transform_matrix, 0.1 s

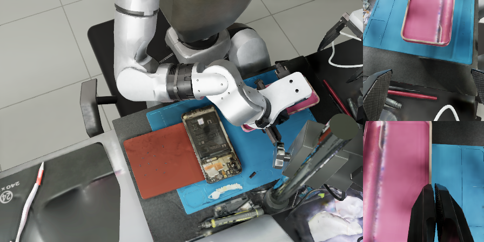R 229 24 62, 7 66 -75, 99 -11 -1, 2. L 190 165 97, 1 -71 -71, -100 -4 2, 82. Camera 466 -331 766, -41 22 -89, 48 88 0
right matrix: 0.087 0.994 0.069 0.229 0.742 -0.111 0.661 0.024 0.665 -0.006 -0.747 0.062; gripper: 0.002
left matrix: 0.043 -0.999 0.014 0.190 -0.706 -0.040 -0.707 0.165 0.707 0.020 -0.707 0.097; gripper: 0.082

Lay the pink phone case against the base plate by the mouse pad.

right matrix: 0.134 0.985 0.112 0.226 0.735 -0.175 0.655 0.009 0.665 -0.006 -0.747 0.064; gripper: 0.000
left matrix: 0.036 -0.999 0.010 0.190 -0.717 -0.033 -0.696 0.160 0.696 0.018 -0.718 0.095
